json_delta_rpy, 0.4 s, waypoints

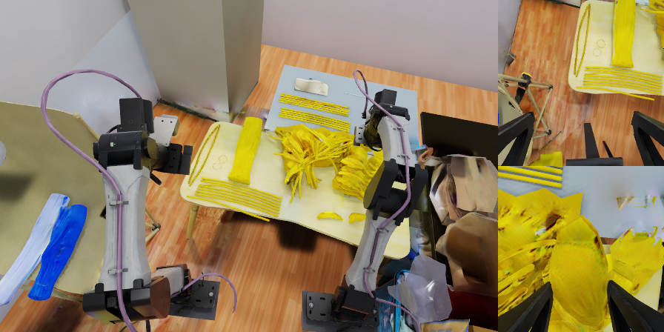R 535 -329 111, 31 -14 -94, -9 -99 11, 50. L 274 267 316, 49 -2 -87, -4 -100 0, 90. Camera -84 42 919, 51 3 -86, 10 -100 2

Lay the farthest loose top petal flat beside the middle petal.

{"right": {"position": {"x": -11.0, "y": -0.5, "z": 14.4}, "rotation": {"roll": -0.1, "pitch": 0.1, "yaw": 0.3}, "grip": 0.44}, "left": {"position": {"x": 0.0, "y": -0.1, "z": 0.1}}}
